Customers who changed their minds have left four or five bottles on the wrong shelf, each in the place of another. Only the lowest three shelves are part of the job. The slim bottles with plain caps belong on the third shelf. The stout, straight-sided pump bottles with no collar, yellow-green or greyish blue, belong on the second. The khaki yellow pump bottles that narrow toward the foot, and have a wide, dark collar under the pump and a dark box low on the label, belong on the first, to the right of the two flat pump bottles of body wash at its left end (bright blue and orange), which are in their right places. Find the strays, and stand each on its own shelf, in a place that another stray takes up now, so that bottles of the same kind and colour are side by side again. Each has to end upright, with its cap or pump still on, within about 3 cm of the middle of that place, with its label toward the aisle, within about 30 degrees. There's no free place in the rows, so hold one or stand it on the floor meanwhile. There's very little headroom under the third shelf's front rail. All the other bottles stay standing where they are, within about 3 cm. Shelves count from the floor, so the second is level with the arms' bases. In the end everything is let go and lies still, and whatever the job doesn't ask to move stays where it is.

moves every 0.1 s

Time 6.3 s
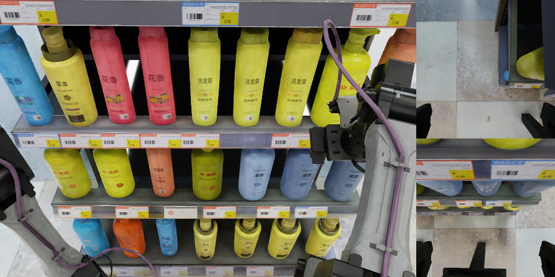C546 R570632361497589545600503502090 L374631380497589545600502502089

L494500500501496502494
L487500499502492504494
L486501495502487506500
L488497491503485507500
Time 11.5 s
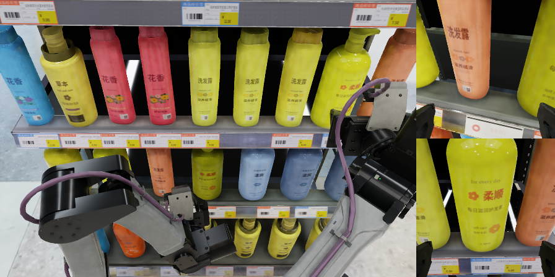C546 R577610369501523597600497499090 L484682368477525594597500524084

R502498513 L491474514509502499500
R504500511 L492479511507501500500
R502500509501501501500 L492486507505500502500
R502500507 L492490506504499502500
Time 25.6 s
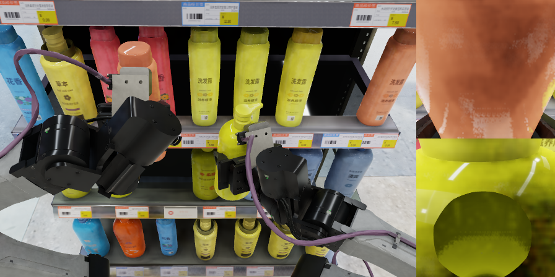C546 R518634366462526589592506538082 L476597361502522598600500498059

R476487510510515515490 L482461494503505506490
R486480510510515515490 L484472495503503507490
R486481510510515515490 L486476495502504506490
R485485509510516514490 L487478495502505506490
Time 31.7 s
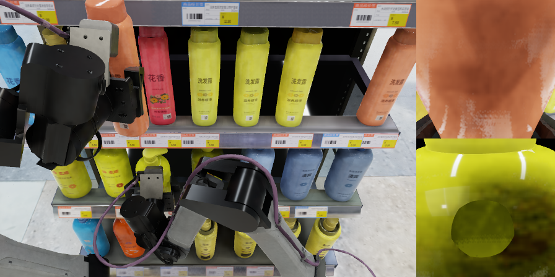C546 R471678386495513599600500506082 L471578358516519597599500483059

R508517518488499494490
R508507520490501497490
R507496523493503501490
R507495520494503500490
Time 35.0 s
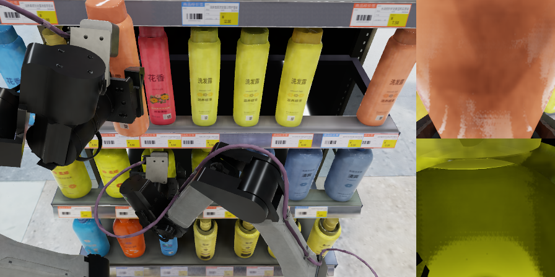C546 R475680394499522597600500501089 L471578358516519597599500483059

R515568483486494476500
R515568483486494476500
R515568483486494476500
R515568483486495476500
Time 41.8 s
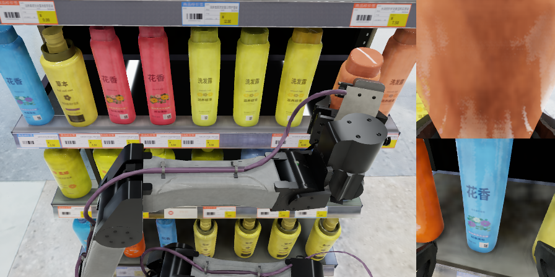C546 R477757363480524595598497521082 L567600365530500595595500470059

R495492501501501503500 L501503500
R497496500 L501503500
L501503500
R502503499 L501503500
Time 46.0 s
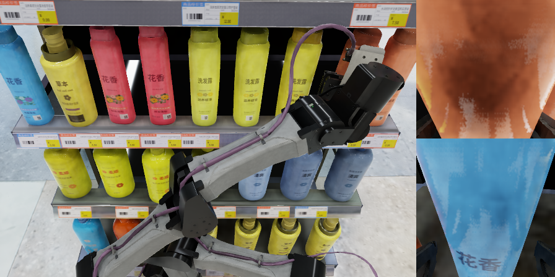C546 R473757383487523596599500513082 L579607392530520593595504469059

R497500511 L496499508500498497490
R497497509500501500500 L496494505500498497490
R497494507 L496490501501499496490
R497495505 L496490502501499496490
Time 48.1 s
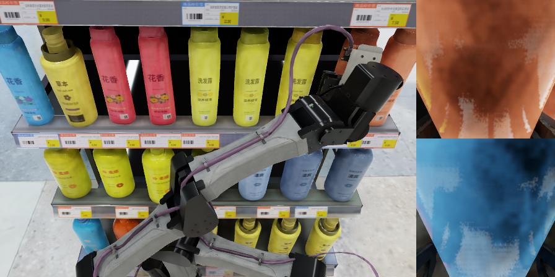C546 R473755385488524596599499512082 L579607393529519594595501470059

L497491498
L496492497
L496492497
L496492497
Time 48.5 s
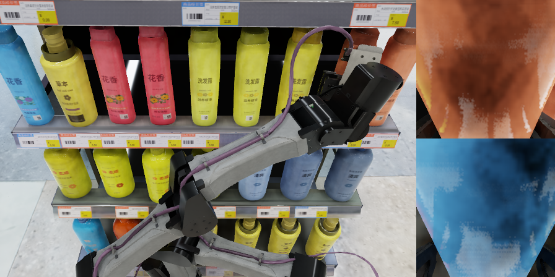C546 R472755385488524596599499512082 L578607393529519594595501470059

L497492498
L498493498
L498494498
L498494498
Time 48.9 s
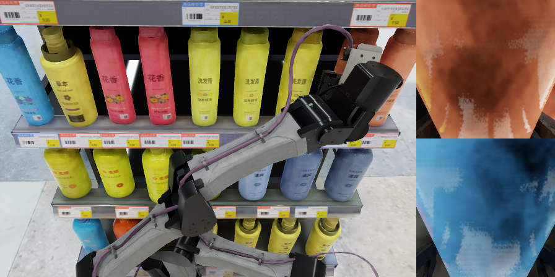C546 R472755385488524596599499512082 L578607393529519594595501470059

R501501500501500501460 L498491498501500498490
R501501500501500500460 L499491497502500497490
R501501500501500500460 L501503498501500501490
R501501499500500501460 L503515498499501504490
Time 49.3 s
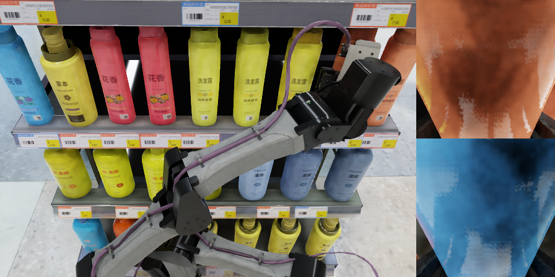C546 R472755386488523597599499512058 L577605392529518594595501470059

R499496500501501503460 L506524500498501507490
R498491502502502505460 L509531500497501509490
R498491502502502505490 L511534500497502510490
R498492502502502505490 L512541500496502512490
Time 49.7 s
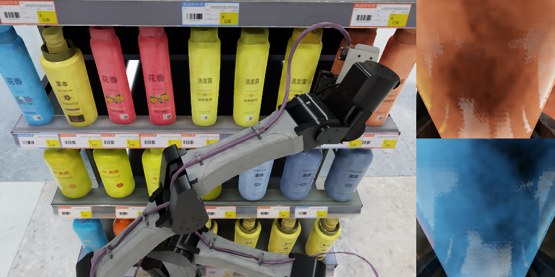C546 R472755386488523597599499512058 L576607392529520594595504470059

R498492502502501505490 L512541500496502512518
R498492502502501505490 L512542500496502512518
R498492502502501505490 L513540498496502511516
R498492502502501505490 L513541496496502511500
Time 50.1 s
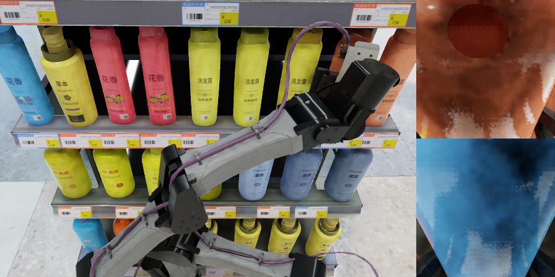C546 R472755386488523597599499512058 L576605392530519594595501470076

R498492502502501505490 L512545495495502512500
R498492502502501504490 L511547495495501512500
R498492502502501504490 L510550492495501513500
R498492502502501504490 L509551489495500513500
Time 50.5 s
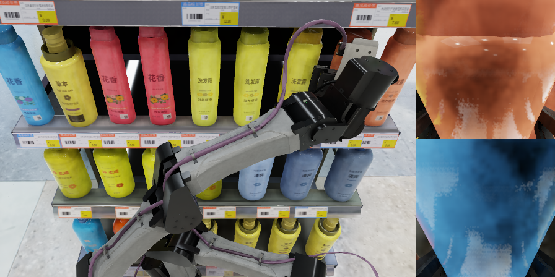C546 R472755386488523597599500512058 L575603390530517594595499470076

R500479497502503506490 L507553483495500514500
R503466493503504507490 L504552479495499514500
R502467494503504506490 L505552485496499514500
R498469492504505508490 L503551479496499514500
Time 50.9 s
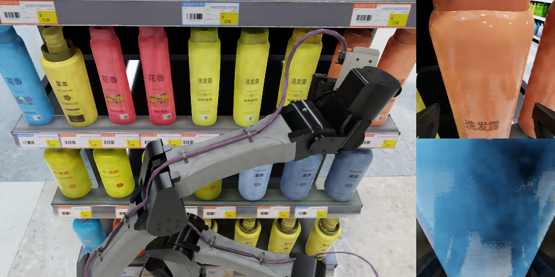C546 R476751384490523597599501510058 L573603384530517594595499470076

R496475488504505509490 L500552473496499515500
R506485476502505504490 L497555465496499517500
R515492468501505499490 L497552458496500516500
R520494463501506497490 L489552462496499517513
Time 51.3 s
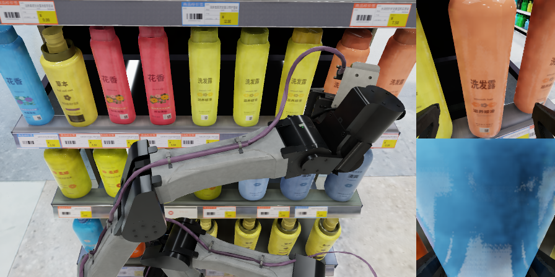C546 R478749376489522597599504510058 L569604372531518593595500469079

R522494462502506496490 L481553469495498519513
R516492475503506498490 L485554484495498520507
R515488476504506499490 L480552489495498520500
R515486475505506499490 L474553491495497520500
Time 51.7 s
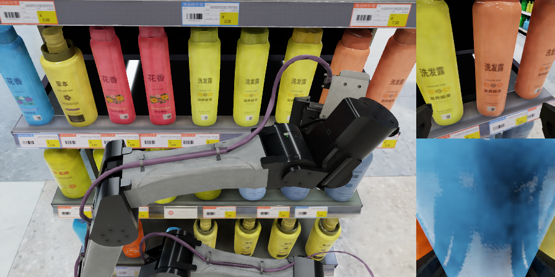C546 R481749366488523597599505511058 L561602365531519593595498469088

R516486479505506497490 L479556491495498522500
R518484478506504496490 L475551493496498521500
R524483481505504495490 L473549493495498520500
R526481485506504494490 L474553494495498521500
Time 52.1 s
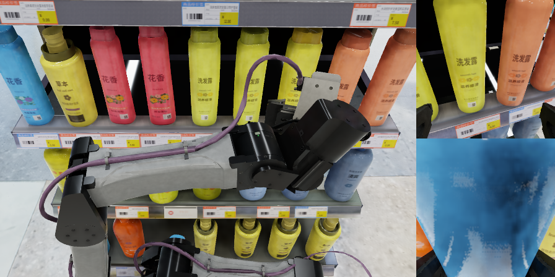C546 R483747359486523596599506513058 L549602363529522593596498471088

R529477486506504493490 L471550495495498521500
R529474487506503493490 L468550496495498522500
R530472488506502492490 L467552497495498523500
R531469490506502491490 L465551499495498523500
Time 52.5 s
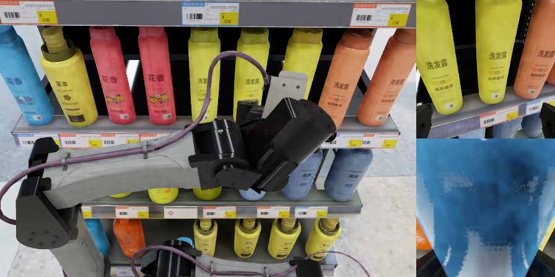C546 R489742355484524596599506515058 L536601362527523593596497473088

R531467492507502490490 L464550500494498523500
R531466494507503489490 L465551501494498523500
R530461496507503489490 L465551504494498523500
R530458497508503488490 L464552505493498523500
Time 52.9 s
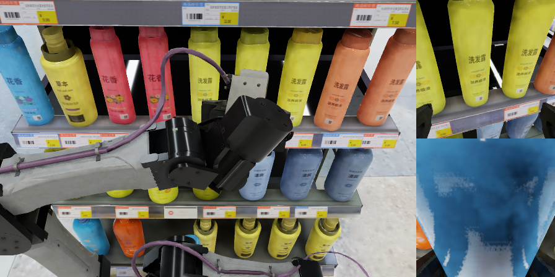C546 R494733352483526595599504516058 L522601362525524594597496475088

R530457498508503487490 L467552505492499524500
R530455500509503486490 L467551504492499523500
R529454502509503485490 L468552504491499524500
R529453503509503485490 L469553505491499524500
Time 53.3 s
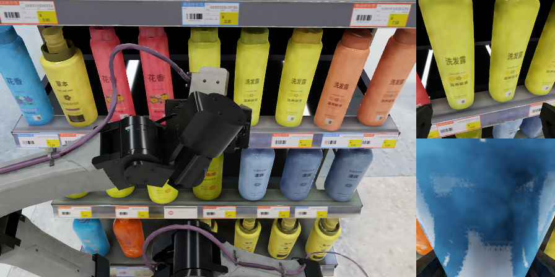C546 R497720352483526595599504517058 L507601363522526594597495478088

R528452504509503484490 L469552505491499524500
R527451505509503483490 L469552505490500524500
R527453506509504482490 L471551505490500524500
R526453507509504482490 L471551505489500524500
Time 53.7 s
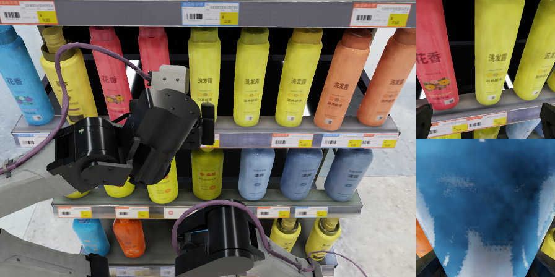C546 R499706352482526595598504518058 L492602364519527594598493482088

R527454508509505481490 L471552505489500525500
R527456509509505481490 L474552505488501525500
R527456509509505480490 L475552505487501525500
R528456509509505480490 L475551504487500524500
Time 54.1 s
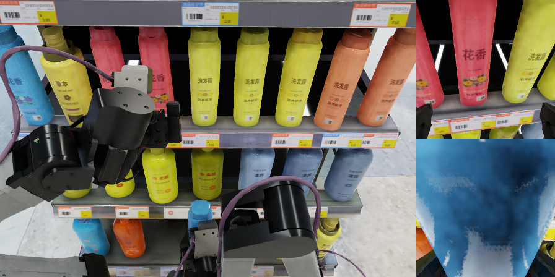C546 R501692353483524595599503517058 L477602365514528595599492487088

R528458509508506480490 L478552504486501523500
R527457509508506481490 L478552504485500523500
R526457509507506481490 L478551504485500521500
R525457508507505482490 L482552505484500521500
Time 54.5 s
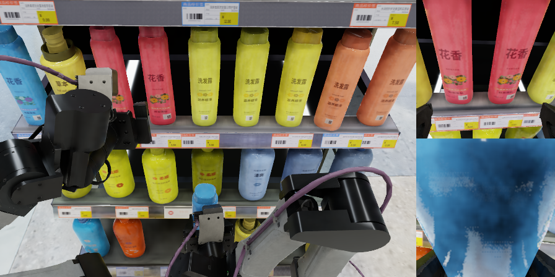C546 R504678355485523596599502515058 L463603364508527596600492494088

R523455508506505483490 L483552505483500520500
R521454507505505485490 L485549505483500518500
R520455507505505485490 L486550506482500517500
R520455506504504486490 L488550507482500515500
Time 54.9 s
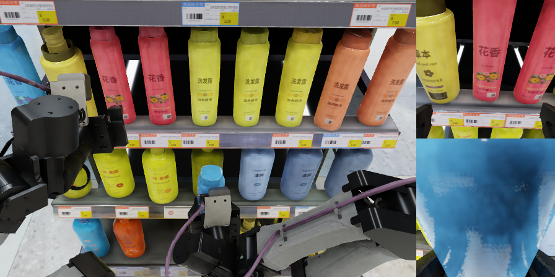C546 R507664357486521597599502513058 L452604363499526597600494503088

R521455506503503486490 L490549508481500514500
R521455505502503486490 L493548510481500512500
R520455504501502488490 L494546512481500511500
R520456503500501488490 L495546514482500509500
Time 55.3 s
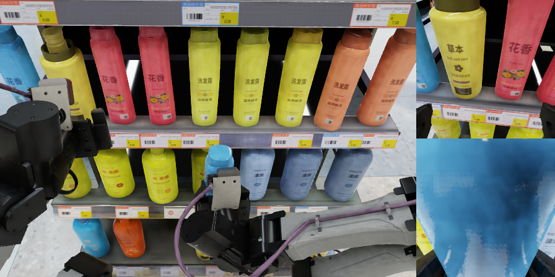C546 R511650359488520597599502512058 L443606362489526596599497512088

R521459503500500488490 L495544516482500507500
R522458502500500488490 L497542519483501506500
R522457501500500489490 L498540523484501505500
R521458501499499490490 L500540525484502504500
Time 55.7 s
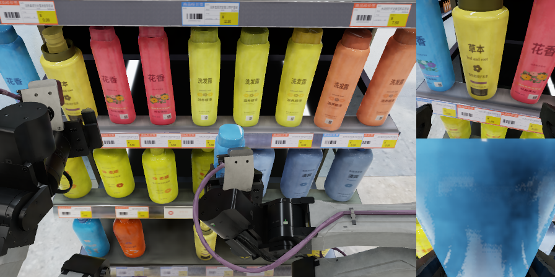C546 R516636359487520597599502513058 L438607362482525595598499519088

R522458500499499491490 L500539529483502503500
R523459500499499492490 L500538532483502502500
R521462499499499492490 L501540535483503501500
R522462499499498493490 L503541535482503501500
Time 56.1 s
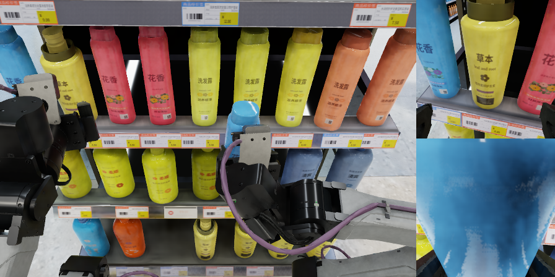C546 R521623360485520597599504514058 L436605365479523595597498522088

R523462498499498493490 L503541533483503501500
R520469498499498493490 L503541529482503501500
R520471497499498493490 L503543525482503501500
R518475497499498493490 L504544523481503501500
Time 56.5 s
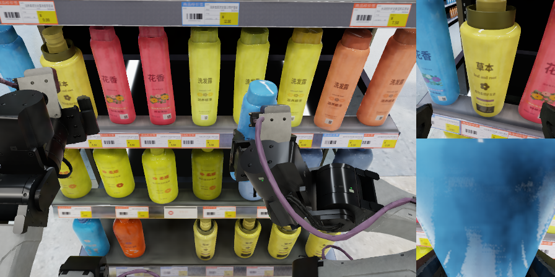C546 R527612359483520597599505516058 L435604368478521595597498523088

R516481498499498493490 L505545521481503501500
R514484498499498494490 L504546521481503501500
R512486498498498494490 L504546521480503501500
R509488497498498494490 L504543519482503500500
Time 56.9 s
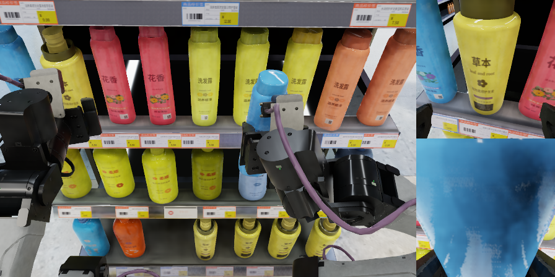C546 R530607359482521596598505517058 L436608371480527594598500521088

R507491498499498495490 L503534514485502500500
R505497499499499495490 L501523507490501500500
R503500499499499494490 L500506501497500500500
R503499499499500495490 L498494499502499500500
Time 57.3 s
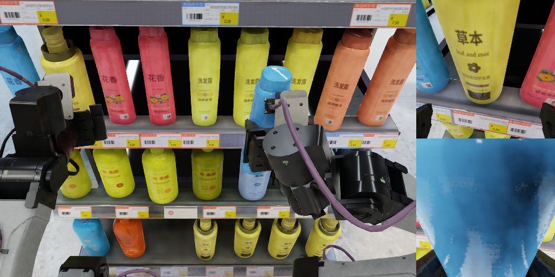C546 R531606359481522596598504518058 L437615374481537591598502519088

R503499499500500496490 L498489499505499500500
R503498499500500497490 L498486499506498500500
R502498500 L498483499507498500500
R501497500 L498481499508498500500
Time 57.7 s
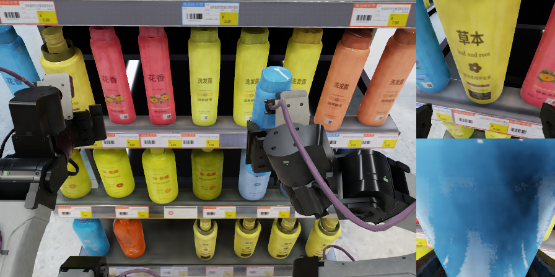C546 R532606358482522596598501519058 L436615373481536591598502520088

R500498500 L497478499509498500500
L497478500509498500500
L497480500509498500500
L498481500508499500500
